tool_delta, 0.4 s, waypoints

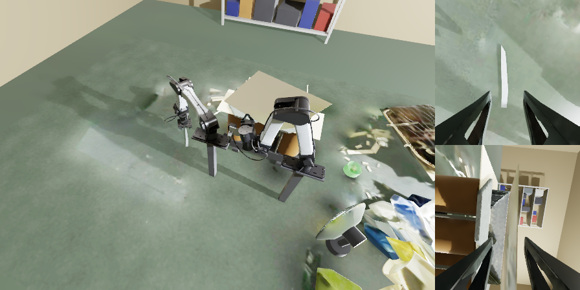R 156 788 749, 6 6 100, -10 -99 6, 51. L -251 1190 1040, -2 98 18, 99 -1 15, 54. Camera 877, 0 81 59, 100 0 0

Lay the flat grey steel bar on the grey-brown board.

R516508492498500505501 L500500500499499501500
